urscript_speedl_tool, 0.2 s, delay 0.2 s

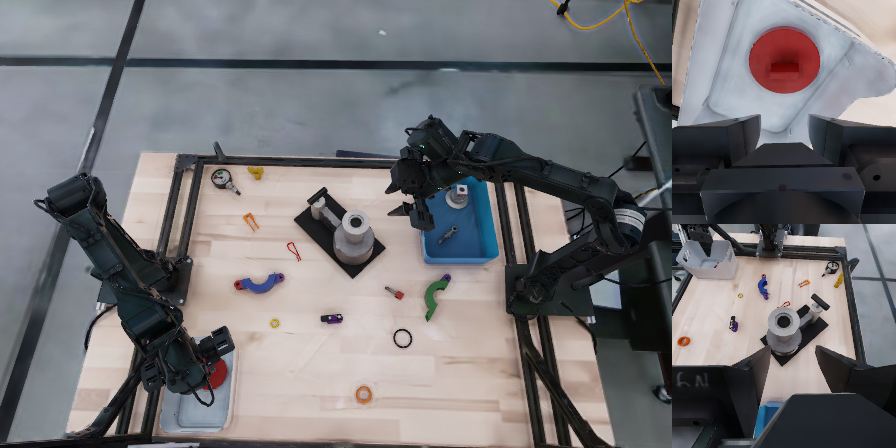R 126 796 421, -62 78 -4, -6 0 100, 50. L -283 940 84, 14 95 -29, 88 1 47, 38. Camera 1031, 1 91 42, 100 -1 0

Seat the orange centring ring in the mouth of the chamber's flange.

speedl(in_tool([0.000, 0.000, 0.000, 0.00, 0.00, 0.00]), a=5) # right
rq_move(96) # right
speedl(in_tool([-0.011, -0.001, -0.020, 0.00, 0.00, 0.00]), a=5) # left
rq_move(134) # left
